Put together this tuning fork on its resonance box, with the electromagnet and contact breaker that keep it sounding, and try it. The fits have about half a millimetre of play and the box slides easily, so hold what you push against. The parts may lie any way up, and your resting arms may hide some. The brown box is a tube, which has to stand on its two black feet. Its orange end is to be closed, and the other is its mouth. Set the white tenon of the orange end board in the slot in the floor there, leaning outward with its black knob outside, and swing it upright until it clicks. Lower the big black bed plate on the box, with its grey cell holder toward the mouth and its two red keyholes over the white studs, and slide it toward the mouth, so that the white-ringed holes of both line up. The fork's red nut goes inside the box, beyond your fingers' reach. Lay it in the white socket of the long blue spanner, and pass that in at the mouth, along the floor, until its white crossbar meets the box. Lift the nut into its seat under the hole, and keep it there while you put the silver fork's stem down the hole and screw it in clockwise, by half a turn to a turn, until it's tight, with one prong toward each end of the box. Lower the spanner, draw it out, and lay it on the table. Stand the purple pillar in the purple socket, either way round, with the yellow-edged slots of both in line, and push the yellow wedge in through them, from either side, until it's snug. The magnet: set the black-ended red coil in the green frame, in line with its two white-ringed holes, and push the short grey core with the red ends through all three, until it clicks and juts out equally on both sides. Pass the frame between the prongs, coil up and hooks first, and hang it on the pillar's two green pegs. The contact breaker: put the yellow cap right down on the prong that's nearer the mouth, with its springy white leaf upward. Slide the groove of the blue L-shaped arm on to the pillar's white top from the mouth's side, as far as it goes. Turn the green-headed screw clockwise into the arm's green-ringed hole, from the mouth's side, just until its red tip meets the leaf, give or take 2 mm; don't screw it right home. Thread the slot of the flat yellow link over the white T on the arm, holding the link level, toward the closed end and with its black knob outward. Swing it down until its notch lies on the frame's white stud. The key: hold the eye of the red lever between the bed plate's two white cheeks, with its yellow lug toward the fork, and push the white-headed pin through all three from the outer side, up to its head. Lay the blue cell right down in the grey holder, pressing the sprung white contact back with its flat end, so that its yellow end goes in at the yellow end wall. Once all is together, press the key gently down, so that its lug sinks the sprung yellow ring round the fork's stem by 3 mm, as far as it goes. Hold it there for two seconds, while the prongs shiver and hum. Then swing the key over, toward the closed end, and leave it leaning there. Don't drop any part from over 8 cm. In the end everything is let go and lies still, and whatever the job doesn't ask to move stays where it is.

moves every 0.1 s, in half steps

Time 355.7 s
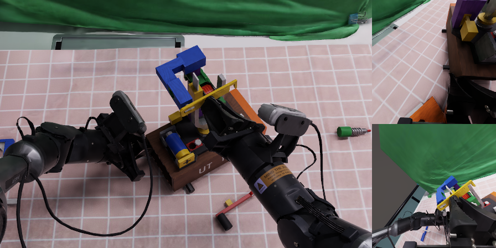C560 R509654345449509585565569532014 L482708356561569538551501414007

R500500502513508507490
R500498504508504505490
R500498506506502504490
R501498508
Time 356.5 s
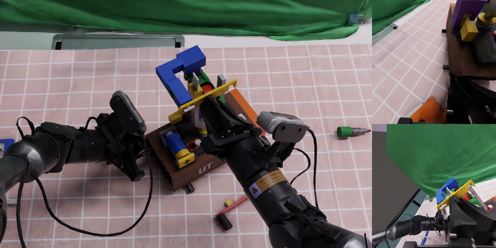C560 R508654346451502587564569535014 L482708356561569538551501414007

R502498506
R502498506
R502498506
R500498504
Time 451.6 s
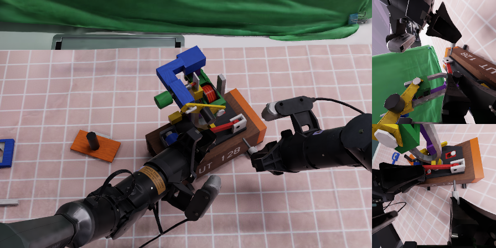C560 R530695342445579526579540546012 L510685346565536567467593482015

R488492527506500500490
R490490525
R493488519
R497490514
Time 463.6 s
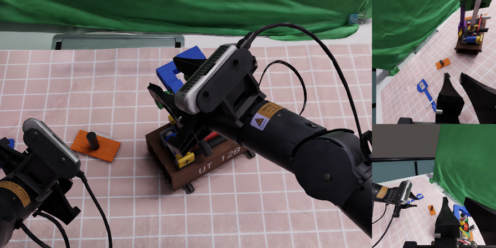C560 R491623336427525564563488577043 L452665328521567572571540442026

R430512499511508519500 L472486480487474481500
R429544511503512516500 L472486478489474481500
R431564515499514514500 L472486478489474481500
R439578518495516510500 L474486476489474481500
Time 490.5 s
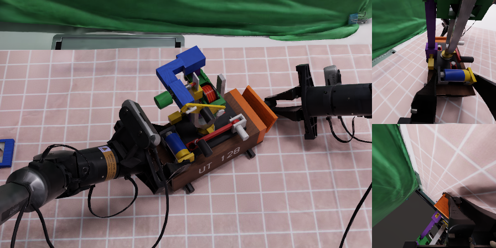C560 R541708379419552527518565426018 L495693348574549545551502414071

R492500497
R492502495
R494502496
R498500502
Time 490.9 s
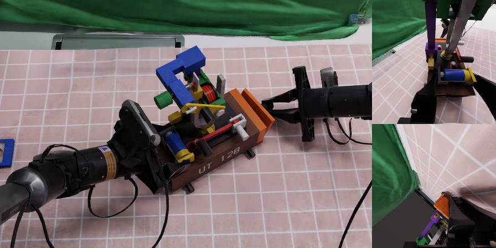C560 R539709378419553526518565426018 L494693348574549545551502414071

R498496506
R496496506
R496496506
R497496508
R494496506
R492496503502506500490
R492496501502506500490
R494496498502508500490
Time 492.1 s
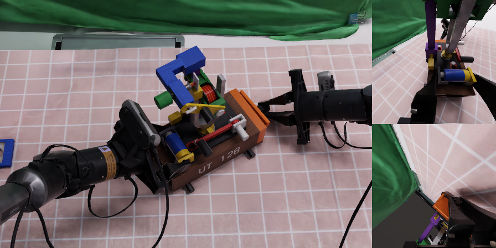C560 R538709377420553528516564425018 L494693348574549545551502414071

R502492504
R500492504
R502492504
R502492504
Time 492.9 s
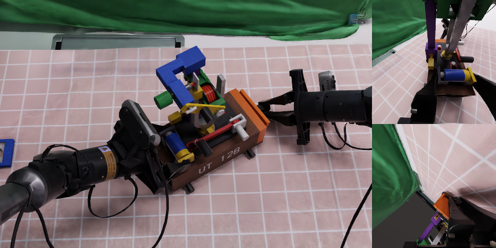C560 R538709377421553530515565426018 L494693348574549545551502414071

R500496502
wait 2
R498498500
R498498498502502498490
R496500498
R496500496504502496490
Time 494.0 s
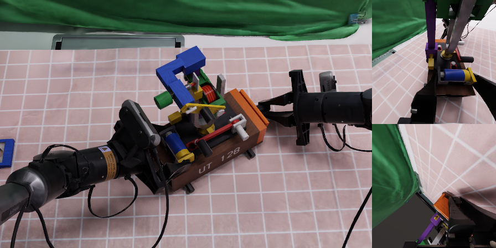C560 R538708377422554533516567427018 L494693348574549545551502414071

R498510498
R500510498
R500512500498500498490
R502512500
R500514500500502496490
R498514498
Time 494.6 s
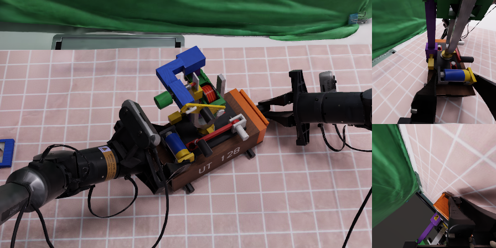C560 R538708377423554533516567427018 L494693348574549545551502414071

R498514498
R498514498
R500512498
R500512500
R500512500
R500510498
R498510498
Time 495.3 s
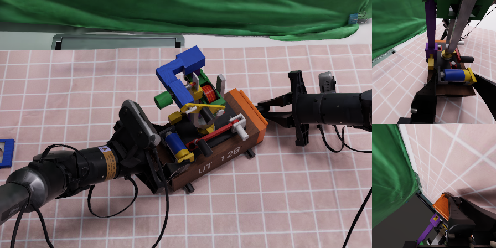C560 R537709377423555534516567428018 L494693348574549545551502414071

R498508498
R498508498
R500506498
R500506498
R500506498
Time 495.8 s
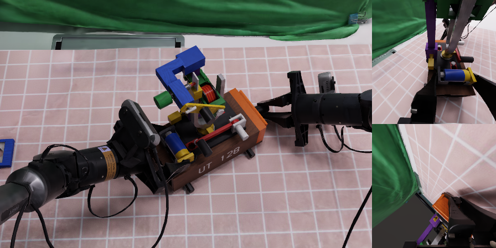C560 R537709377423555534516567428018 L494693348574549545551502414071

R500506498
hold
hold
hold
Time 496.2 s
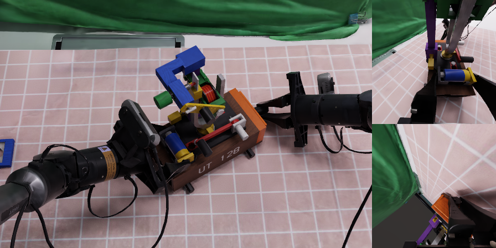C560 R537710376424555533516567427018 L494693348574549545551502414071

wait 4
R502496500504498494490
R500496500507498489490
R500494500509500485490
R498490498511498483490
R498490498513498481490
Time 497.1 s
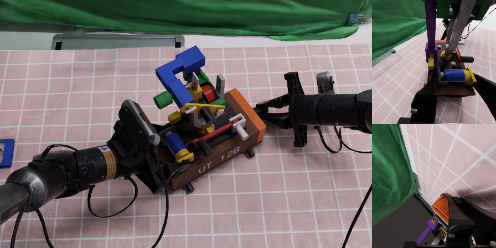C560 R537710376427558535520568429018 L494693348574549545551502414071

R498490498513498481490
R498490498513498481490
R498490496513498481490
R498490498513498481490
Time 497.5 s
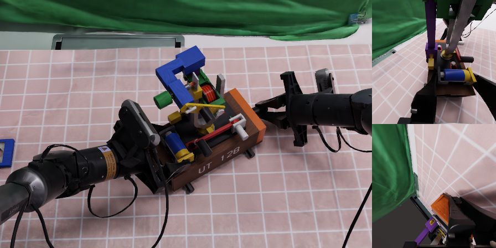C560 R537709376432562539525570433018 L494693348574549545551502414071

R496490496513496481490
R496488496513496479490
R496488496514496477490
R494488494516496475490
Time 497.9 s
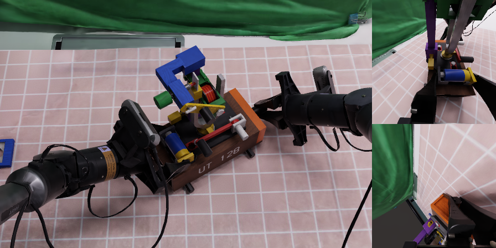C560 R536707376439566543532570437018 L494693348574549545551502414071

R492488495516496475490
R494490494511496483490
R496492496507496489490
R496494496504496496490
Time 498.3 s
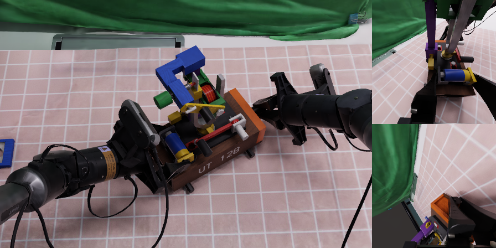C560 R536707376443569546538571440017 L494693348574549545551502414071

R496494496504496496490
R496494496504496496490
R496494496502496496490
R496494496
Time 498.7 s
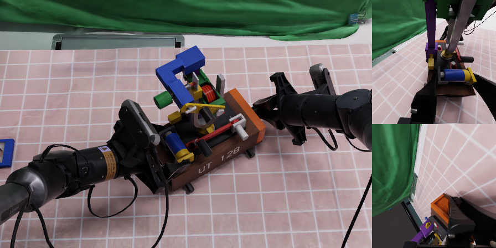C560 R536707376444569546538571440018 L494693348574549545551502414071

R496494496
R496494498
R496496498
R498496498
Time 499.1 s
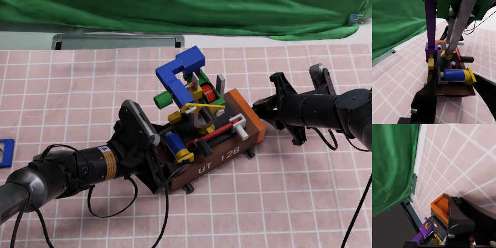C560 R536707376445569546538570440018 L494693348574549545551502414071

R498496500
R498496500
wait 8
R498498500502498500515
R498498500502498500515
R500498500502500500511
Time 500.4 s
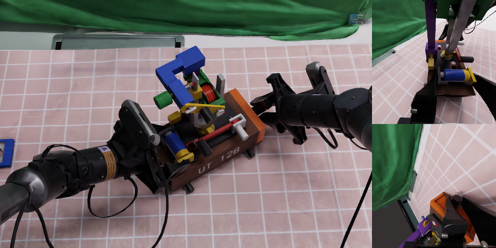C560 R535706375445570545544571445030 L494693348574549545551502414071

R504502504496508506500
R508504503494510506500
R506504504494510506500
R506506504494508504500
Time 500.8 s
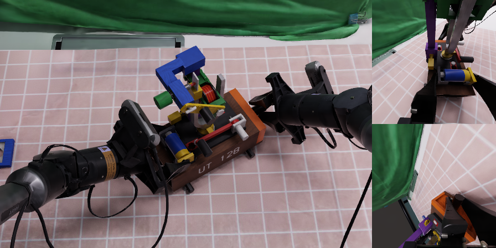C560 R534706375444569545542571444030 L494693348574549545551502414071

R506506502496506502500
R516498497496506502500
R525490492496506500500
R533478482
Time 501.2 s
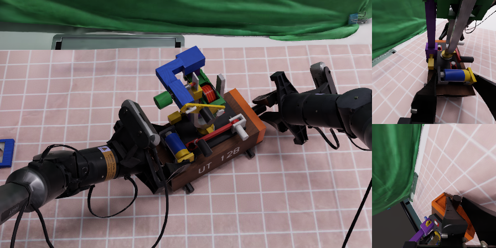C560 R537705375445569546539571441030 L494693348574549545551502414071

R534466473
R527440456505492486500
R520420442512488475500
R504416440522482466500
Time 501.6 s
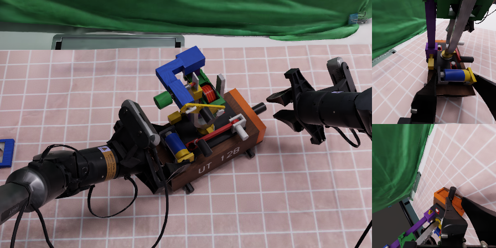C560 R541693369448571548544570445030 L494693348574549545551502414071

R492424444525482464500
R478442451529482464500
R479454459531482464500
R479464465532482466500
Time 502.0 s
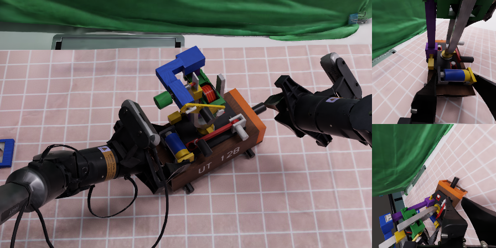C560 R538683361455571554561568461030 L494693348574549545551502414071

R482468469534482465500
R482476471535482463500
R482480473537482463500
R480486475537482463500
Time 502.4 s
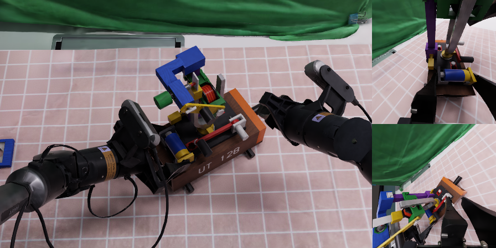C560 R534679356462568562576562479030 L494693348574549545551502414071

R480488477538480465500
R480492477538480465500
R478494480538480465500
R476498478538478465500
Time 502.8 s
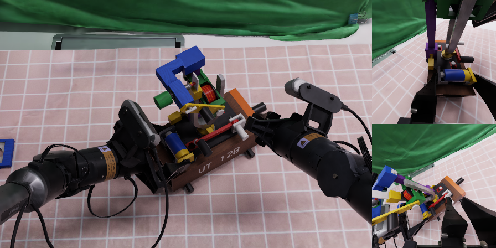C560 R531679351466563570587550497030 L494693348574549545551502414071

R474498478538478467500
R470502476540476469500
R468502476540474469500
R464506473538474473500
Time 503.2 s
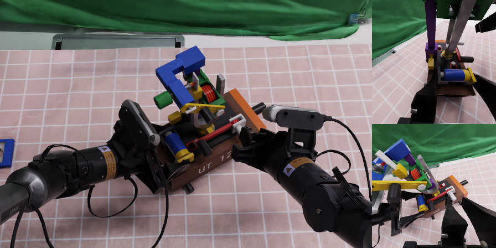C560 R526681347466555576592535517030 L494693348574549545551502414071

R460508469538472473500
R455514465538470475500
R455518467534470477500
R464518475525474482500
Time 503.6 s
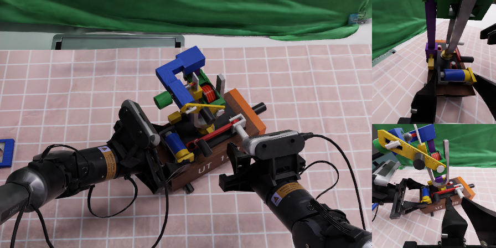C560 R521683342460545580592519535030 L494693348574549545551502414071

R466518480519478487500
R469518484515482491500
R471520486514484493500
R475518488512486495500
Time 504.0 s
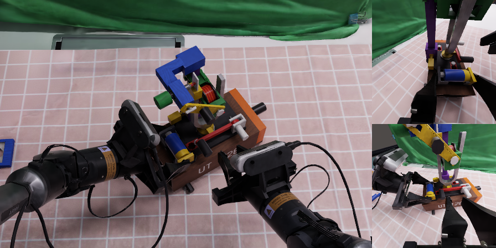C560 R517685340456541580589512543030 L494693348574549545551502414071

R477516488510488495500
R477514490510488495500
R477514488508488495500
R477514488508488495500
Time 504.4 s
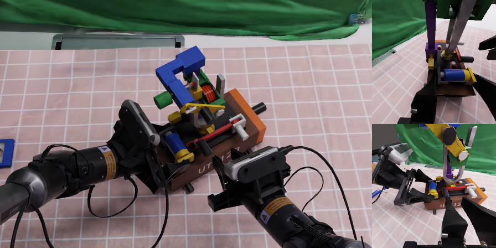C560 R515687339453539579588509547030 L494693348574549545551502414071

R481512489506490496500
R485510491506492498500
R489506493504494498500
R491506493504494498500
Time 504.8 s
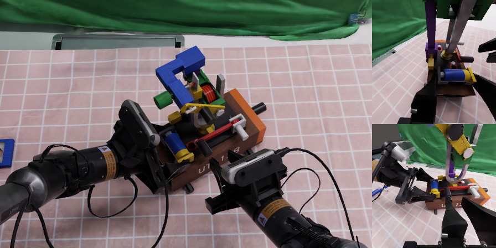C560 R514687339452538579587509548030 L494693348574549545551502414071

R491506493504494498500
R491506493504494498500
R494504494
R496502496
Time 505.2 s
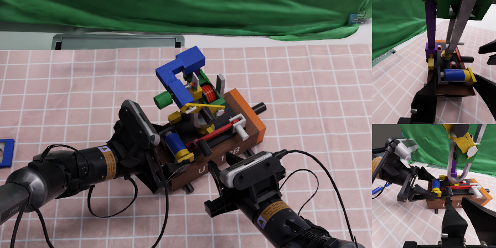C560 R513688338451537579586507550030 L494693348574549545551502414071

hold
hold
hold
hold
R495504508
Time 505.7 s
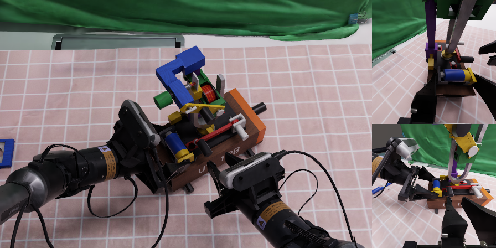C560 R513688338451537578586507551030 L494693348574549545551502414071

R491508517
R486508523498500498500
R482502529
R488498523
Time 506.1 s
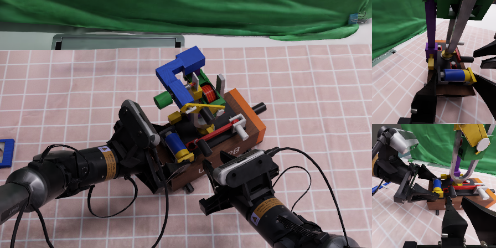C560 R511691340450538578586506551030 L494693348574549545551502414071

R489502521
R491502521
R492500523
R492500523
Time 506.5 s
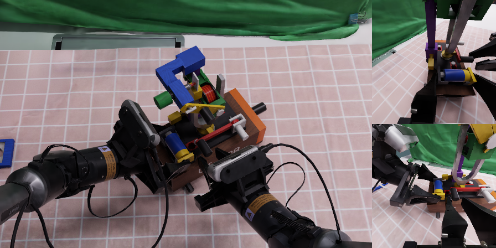C560 R509692342450539578585506552030 L494693348574549545551502414071

R494502523
R494502523
R495500520
R499498516
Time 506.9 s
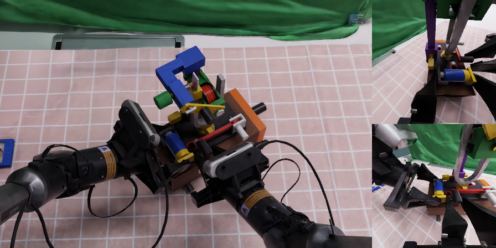C560 R507693344450539577585506552030 L494693348574549545551502414071

R501496512
R501496510
R501494510
R501494510
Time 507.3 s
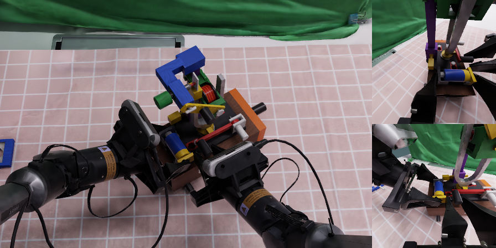C560 R507693344450539577585506552030 L494693348574549545551502414071

R503494510
R503496508
R503496508
R503496508
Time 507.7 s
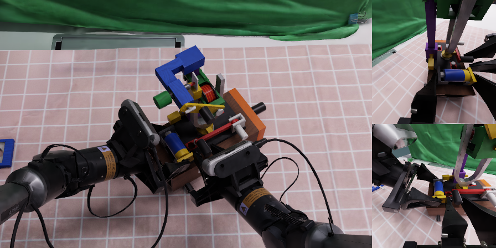C560 R507693344450539577585506552030 L494693348574549545551502414071

R503496508500502502495
R503496508502502502495
R505496508502502502490
R505496508500502502490
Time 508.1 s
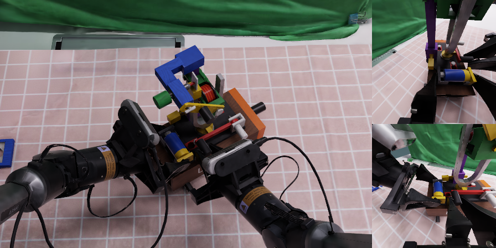C560 R508692345450539578585506552021 L494693348574550545552502414071

R502498502500502502490
R498500496500500500491
R500500496500500500493
R498500496500498500493
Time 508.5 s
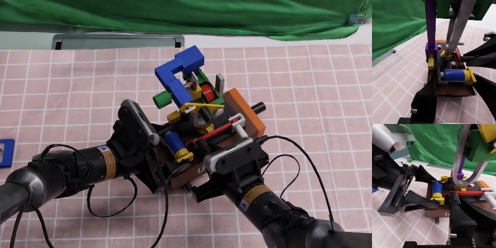C560 R508692346450538578586506551014 L494693348574550545552502414071

R500500496500500500495
R500500496500500500495
R500500498500500500505
hold
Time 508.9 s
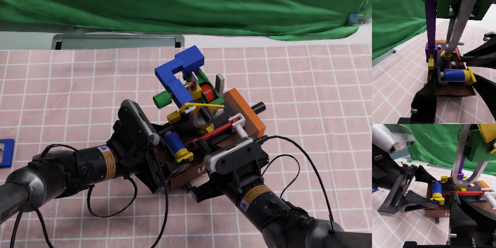C560 R508692346450538578586506551014 L494693348574550545552502414071

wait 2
R498502498500498494500
R498504498499498488500
R498506498501498486500
R498508500501500486500
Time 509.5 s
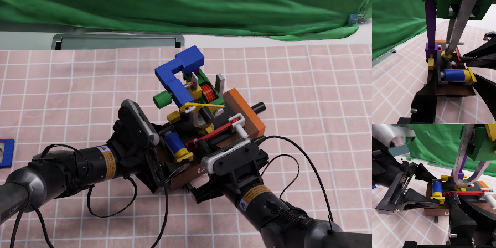C560 R508693346452540578585502552014 L494693348574550545551502414071

R498508500503500490500
R498508500503500490500
R498510500505500488500
R496512500507500485500
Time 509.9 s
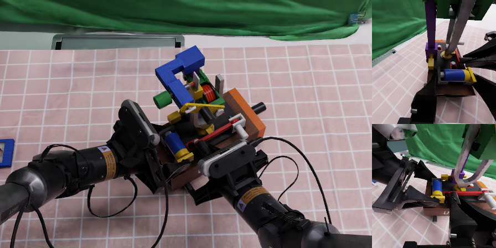C560 R508693346454540579586497551014 L494693348574550545551502414071

R498510502507498487500
R498510500505498490500
R498510500501496490500
R498510500501496490500
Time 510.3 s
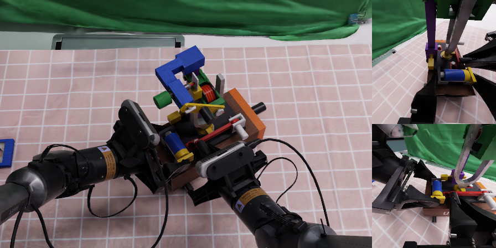C560 R508693346455540580586495550014 L494693348574550545551502414071

R498510500501496492500
R498510500501496492500
R498510500501496492500
R498510500500498494500
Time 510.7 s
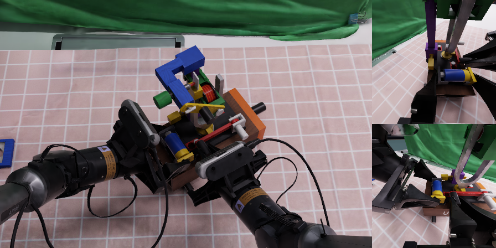C560 R508693346455540580586493551015 L494693348574550545551502414071

R498508500
R498508500
R498508500
R498506500
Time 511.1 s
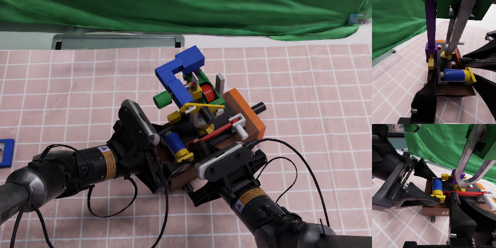C560 R508694346456540580585491551015 L494693348574550545551502414071

R498506500
R498506500
R498506500
R498506500
